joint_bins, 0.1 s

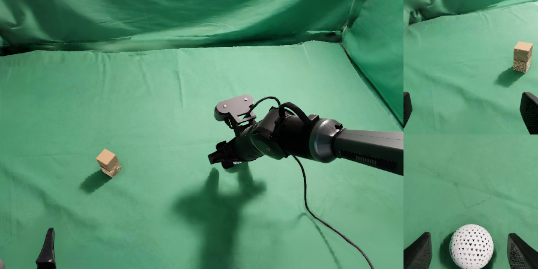R joints 36 110 -66 -15 26 27, 364 -68 39, 40 14 -91, 32 -95 -1, 65. L joints -2 0 0 19 22 -4, 170 321 131, 96 8 -28, 2 -98 -20, 100. Camera 25 33 594, 58 -4 -82, -7 -100 0

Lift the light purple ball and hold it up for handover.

128 129 129 125 127 131 153 128 128 128 128 128 128 255
